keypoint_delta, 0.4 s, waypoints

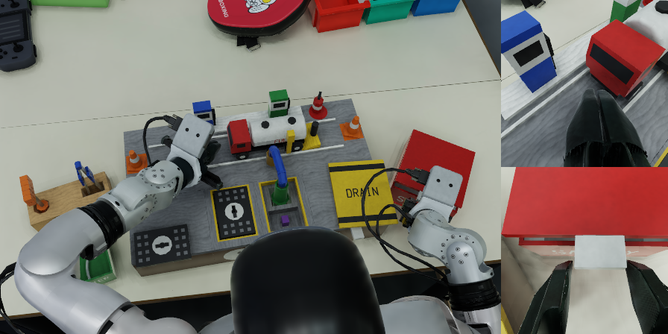R 309 790 336, 27 76 59, 91 0 -42, 39. L -63 724 426, 46 50 74, 85 0 -53, 0. Camera 849, 0 88 47, 100 0 0

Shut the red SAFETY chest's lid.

R493476491512476523512477521 L500500500
